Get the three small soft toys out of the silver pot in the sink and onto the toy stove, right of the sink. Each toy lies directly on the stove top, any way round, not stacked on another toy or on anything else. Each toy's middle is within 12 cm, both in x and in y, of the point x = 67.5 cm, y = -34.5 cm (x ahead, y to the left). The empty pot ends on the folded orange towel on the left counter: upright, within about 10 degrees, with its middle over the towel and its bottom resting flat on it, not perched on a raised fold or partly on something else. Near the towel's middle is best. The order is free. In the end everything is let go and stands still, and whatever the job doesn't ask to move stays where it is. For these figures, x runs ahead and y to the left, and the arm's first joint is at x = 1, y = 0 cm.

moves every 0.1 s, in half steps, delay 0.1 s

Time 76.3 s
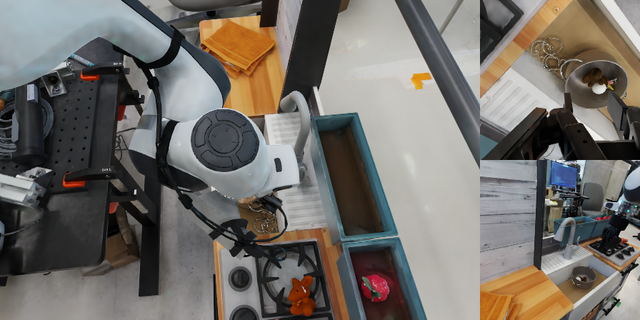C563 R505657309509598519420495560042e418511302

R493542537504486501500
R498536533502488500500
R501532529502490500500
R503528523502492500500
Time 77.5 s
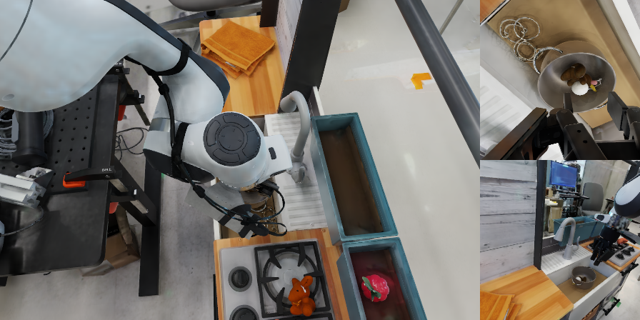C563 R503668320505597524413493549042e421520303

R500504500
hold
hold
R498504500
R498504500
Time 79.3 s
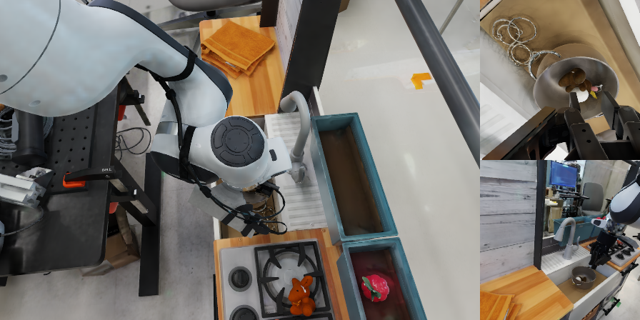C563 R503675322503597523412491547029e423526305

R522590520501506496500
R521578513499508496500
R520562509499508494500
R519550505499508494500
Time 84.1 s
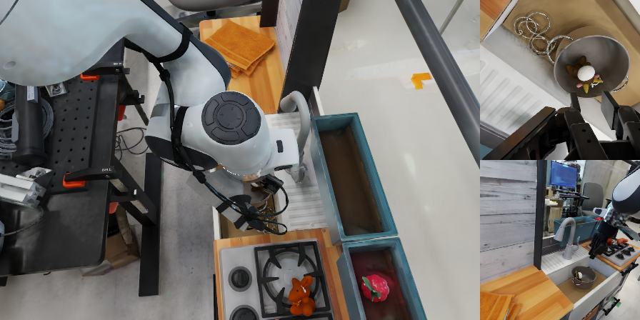C563 R509663321512597519425497566034e422517307

R482514516503536503519
R484504508501526502511
R485504505501524502500
R484504506502524500500
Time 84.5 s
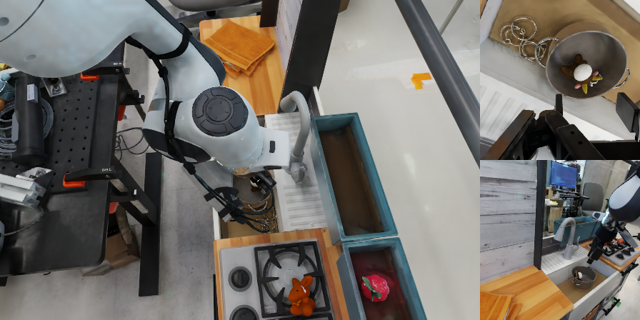C563 R508666324515597518436496577058e423518311

R484506508502526500500
R481508510502524500500
R482506508501518502500
R485502505501512502500
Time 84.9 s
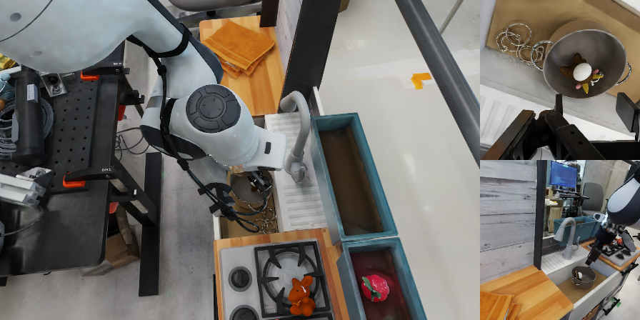C563 R508668325518597516445496583058e424519313

R485498501501506502500
R486496497
R486496497
R488496497
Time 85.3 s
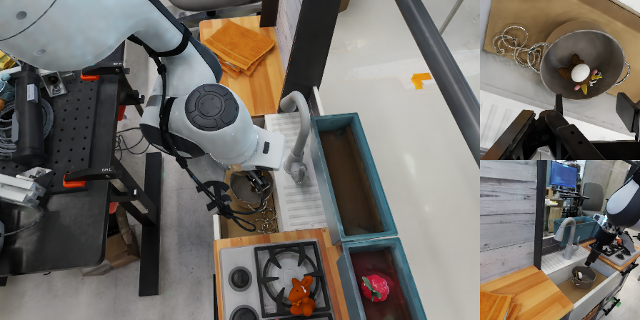C563 R507668326518597516447495585058e424519314

R488494499
R490494500
R492492500
R496492501
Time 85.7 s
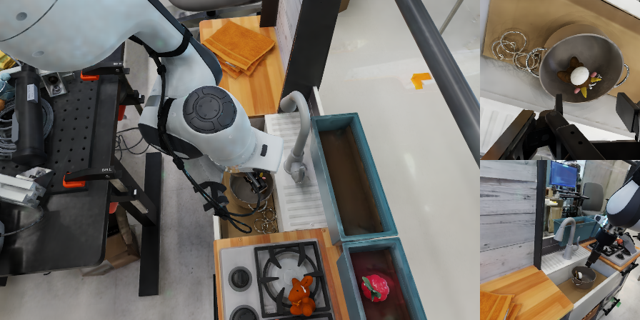C563 R506669325517597517449494586058e424519314

R498490500
R498492500
R498496500
hold
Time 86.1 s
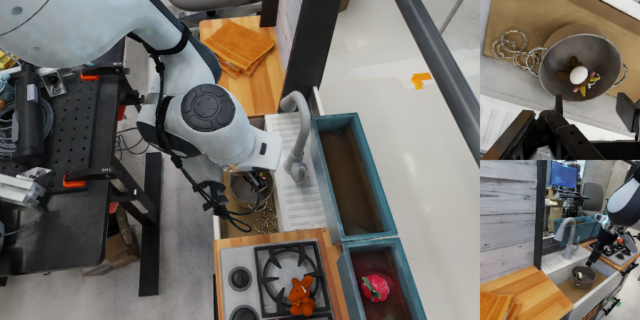C563 R506668325517597516448495586058e424518314

hold
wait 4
R509530506
R516560510
R521582515
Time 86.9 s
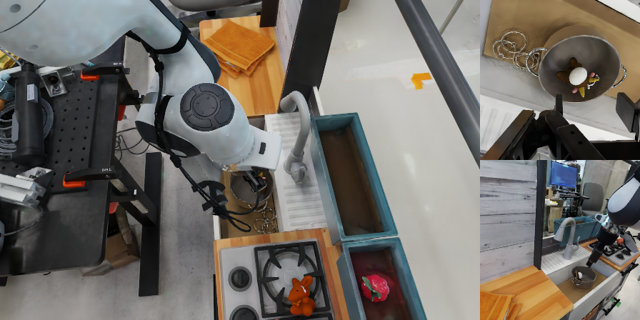C563 R505668325517597516448495585058e424518314

R529598515
R534600514
R535584508
R534572506
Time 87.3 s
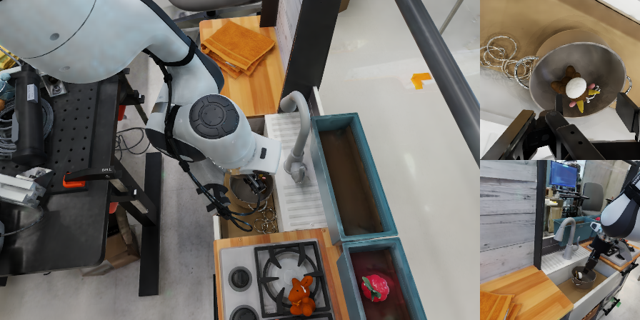C563 R506678328515597516447494585058e427526316

R532562504
R528554503
R524550502
R522546503
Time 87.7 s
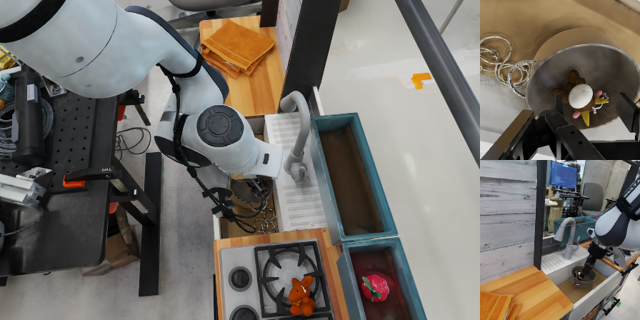C563 R508685329516597516447494585058e428534317

R520542503
R516534500
R516534500
R515534499
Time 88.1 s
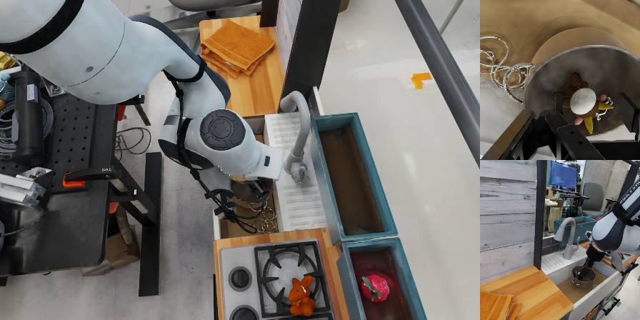C563 R509688329516597516447494585058e428537318

R512530501
R510528500
R510524500
R511522498
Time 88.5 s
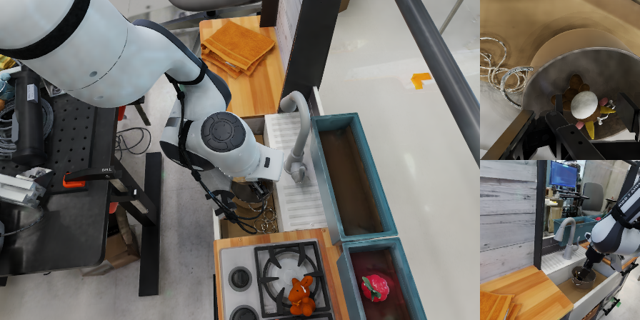C563 R509690330516597517447494585058e428539318

R511520498
R511518498
R509516498500502498460
R506512499500502498460
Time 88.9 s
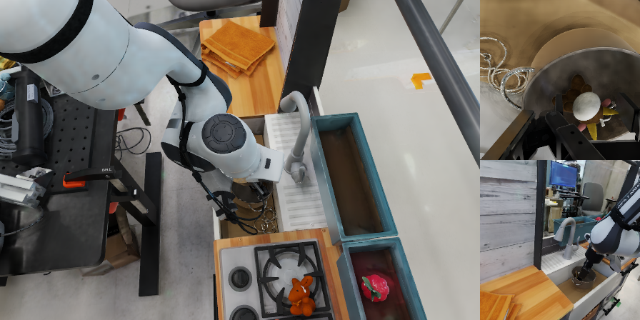C563 R509691330517597516448495585057e428541318

R504508499500502500460
R504502501500502500460
R497502503500500500463
R497502503500500500466
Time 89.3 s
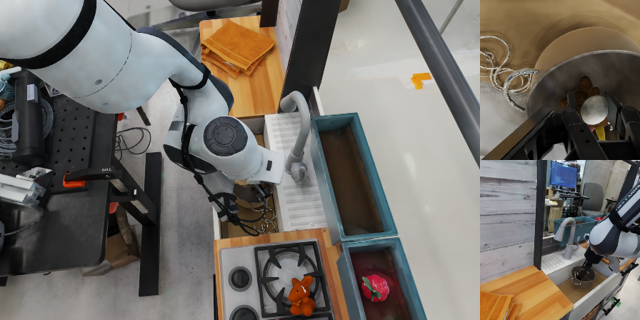C563 R511692329518597516448495585034e429542318

R497502503500500500467
R497502503500502500468
R496502501
R496502501
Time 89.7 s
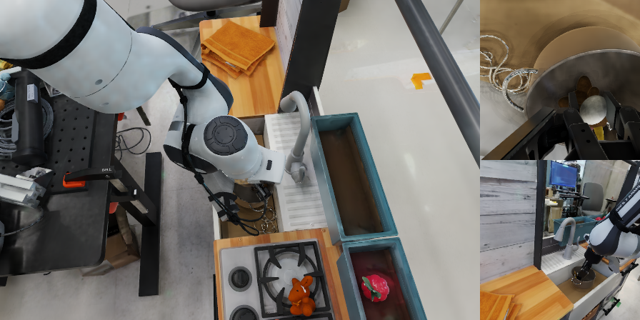C563 R511692329518597516448495585031e429542318

R496502501
R496502501
R496502501
R496502501
R496502501
R496502501
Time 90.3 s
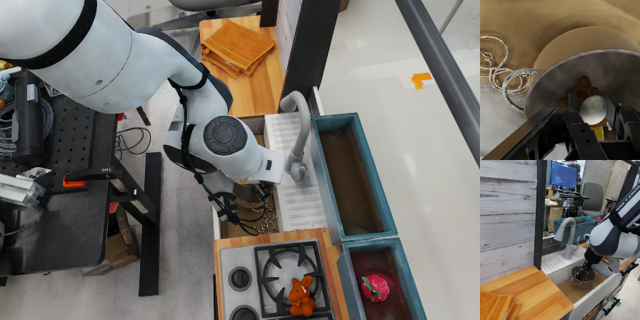C563 R511692329518597516449495586031e429542318

R496502501
R478476491
R458448480
R450422469
R443396462
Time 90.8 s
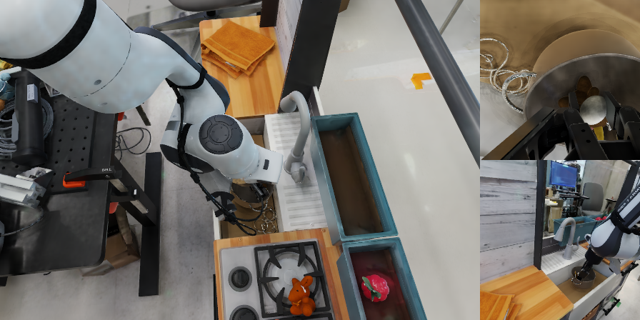C563 R509692329519597515449496586031e428540317

R452358462
R455332465
R462358477501494502490
R472350481501494504490
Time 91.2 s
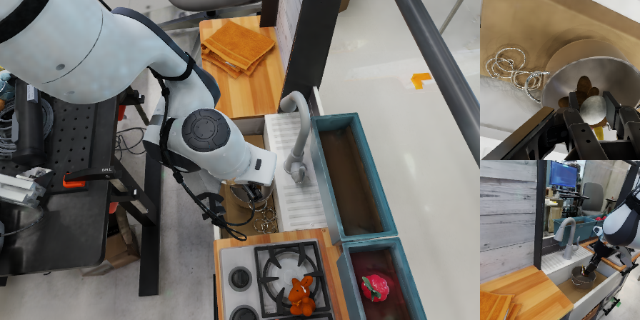C563 R506679324520597515451496587031e426528313

R480344481501492504490
R483376486501494506490
R480408489502494507490
R475442494502496507490
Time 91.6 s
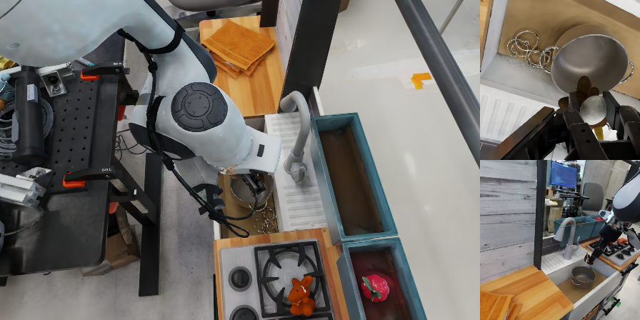C563 R506662321520597515450497586031e422514312

R474466496502496507490
R476474498503496505490
R480474497
R487472495
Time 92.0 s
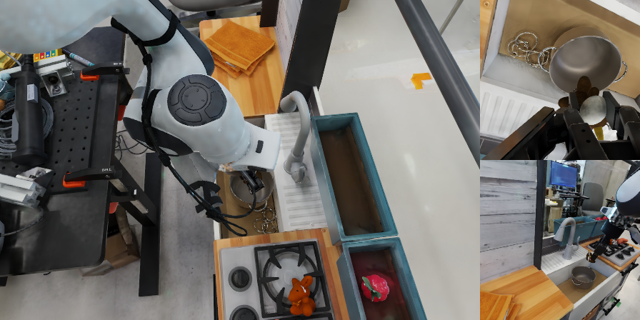C563 R504660321519597515449496586031e421511312

R493476496
R497484497
R498494501
hold
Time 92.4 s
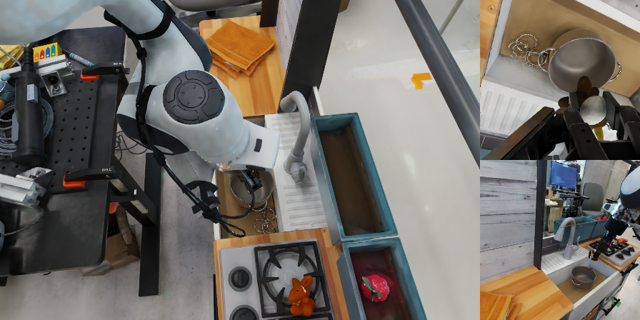C563 R503656320517597516448495586031e419507311

R501506502
R504506501
R506506499
R506504499
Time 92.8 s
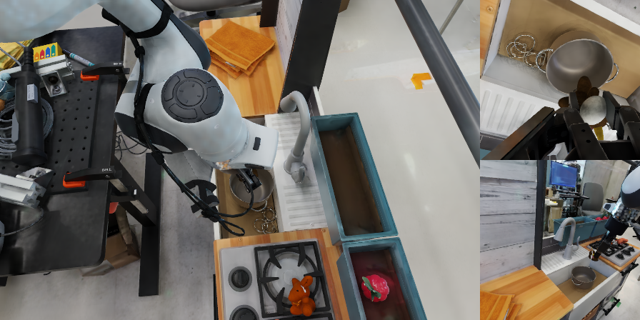C563 R502656321517597516448495585031e419507311

R506504499
R506504499
R506504499
R506504499
R517496473498508501490
R529488447497516505490
R535482430496520507490
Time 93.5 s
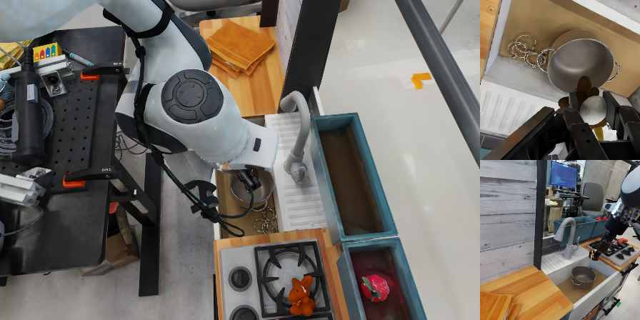C563 R503656319517597516449495586031e419507311

R538480419495524511490
R540478417495526513490
R539478421493528513490
R538480419493530513490
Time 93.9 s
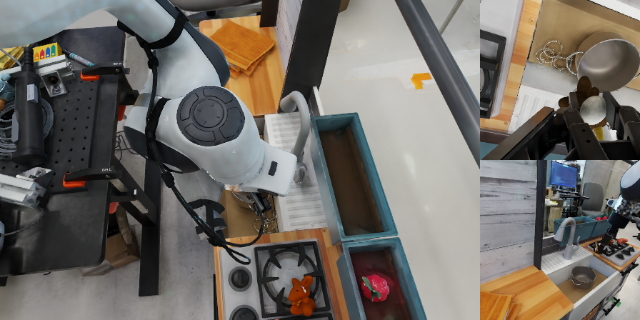C563 R508652307515598513458495590031e419507310

R536484418492532515490
R533488422492532515490
R529494414492536517490
R525498411492540517490
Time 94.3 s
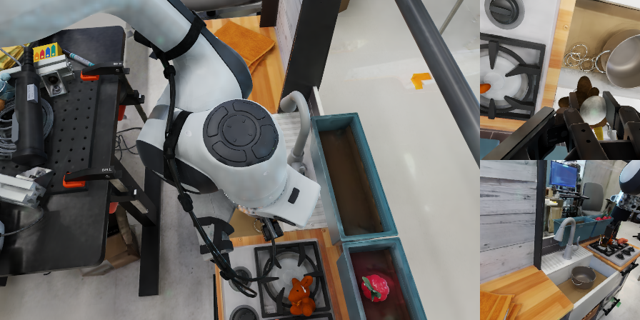C563 R512648294511599509470495595031e420508311

R519502428492534515490
R515510430490536514490
R509514430490540516490
R506528432490534514490
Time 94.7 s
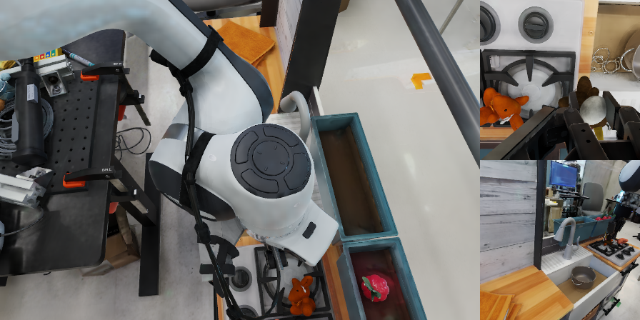C563 R514647283505600505487496599031e421512311

R506534440493526511490
R508538448494518509490
R506540465494512507490
R508538475497510505490
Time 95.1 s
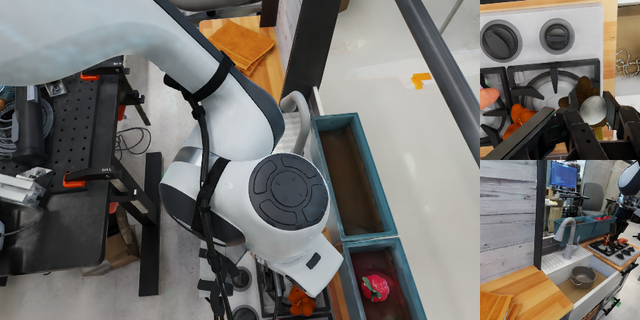C563 R513651275501600502497498600031e423517310

R506534483497508503490
R506530485497508503490
R504526484498508501490
R504522484498508501490
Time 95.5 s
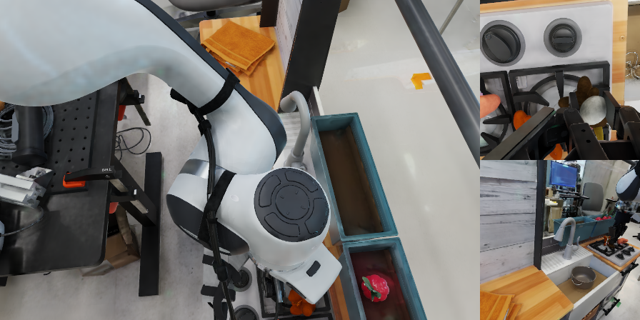C563 R514656273500600502497498600031e424522310

R504522484498508501490
R506520485498506501490
R505514487498506501490
R505510489498506501490
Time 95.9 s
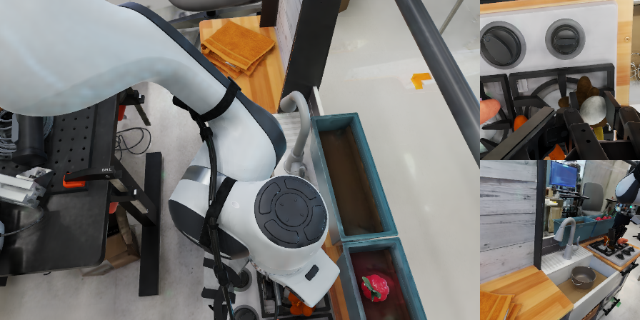C563 R514658273500600502498498600031e424524309

R504506491498506501490
R504504491498506501490
R502504490498506501490
R502504492498506501490
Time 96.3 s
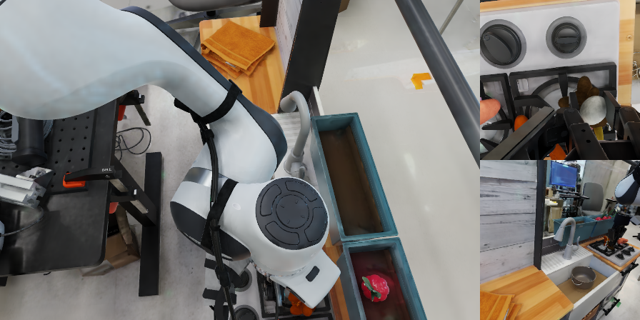C563 R514659272500600502499498600031e425525309

R499504494
R499502496
hold
hold
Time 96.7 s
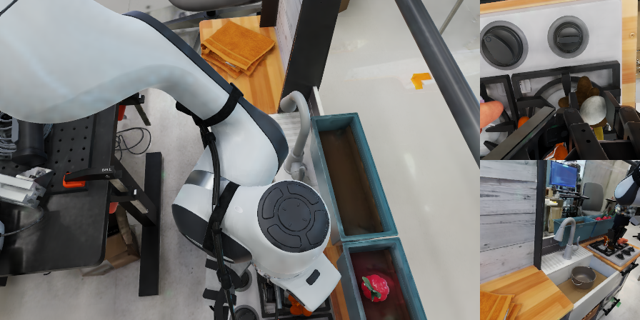C563 R514660271500600501501499600031e425526309

hold
hold
R498498500498498501519
R498498500498498501519
